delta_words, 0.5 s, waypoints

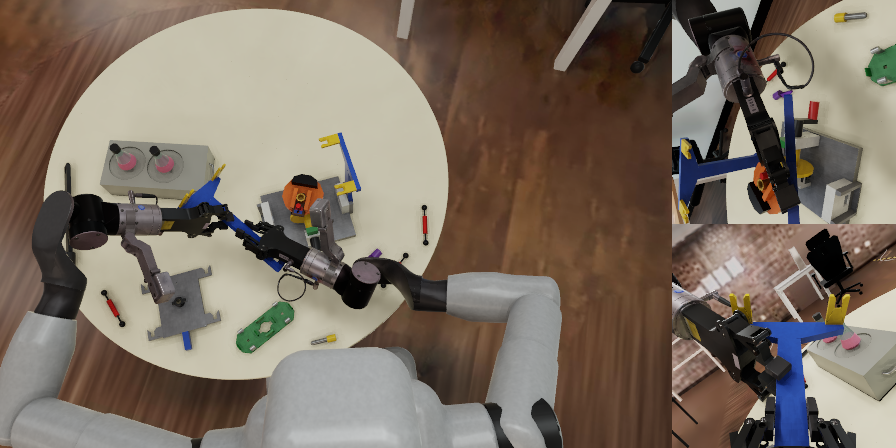R -196 976 330, -89 -3 45, 36 56 75, 26. L -241 958 344, 75 63 20, -56 77 -31, 23. Camera 1176, -2 94 33, 100 2 0

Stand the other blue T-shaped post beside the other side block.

R right 0 tipaway 0 close 26 L right 17 down 15 away 4 cw 1 close 1
